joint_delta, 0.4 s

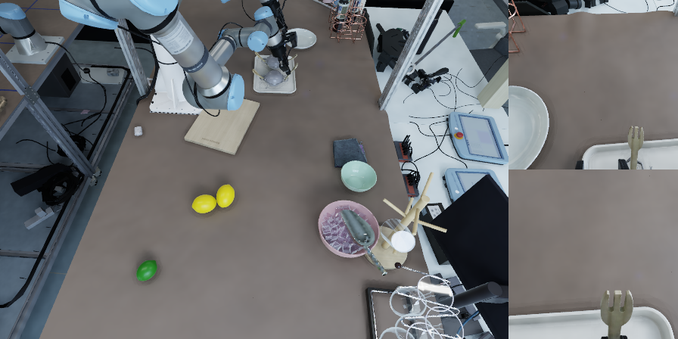R joints 22 -26 65 -82 79 75, 519 111 82, 44 -3 -90, -4 -100 1, 14. L joints -35 -99 -119 -107 -84 -64, 494 310 188, 55 -2 -84, -4 -100 0, 32. Camera 413 -1129 1003, -3 57 -82, 100 6 1

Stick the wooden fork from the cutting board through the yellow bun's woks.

R492496490511495505487 L500500500500500500499
